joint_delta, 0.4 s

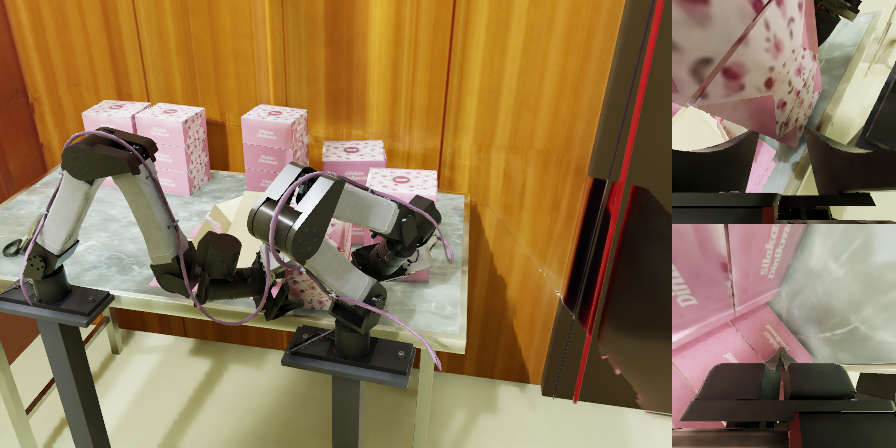R joints -28 51 18 -37 -36 31, 170 -271 51, 52 39 -76, -60 -47 -65, 0. L joints -89 123 50 57 -41 13, 122 -159 40, 66 -72 -22, -73 -55 -40, 69. Camera -822 -501 760, 84 23 -50, 26 -97 0

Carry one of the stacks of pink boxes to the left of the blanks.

R526434664297481549501 L489326518356515510499
